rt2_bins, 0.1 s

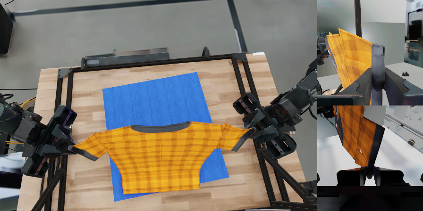R -139 -219 445, -38 78 50, -90 -43 -1, 11. L -136 224 438, -43 -89 16, -90 44 -1, 11. Camera -256 12 966, 38 -2 -92, -9 -100 -2

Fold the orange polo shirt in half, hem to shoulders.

0 142 126 117 126 135 119 255 143 127 118 130 135 138 255
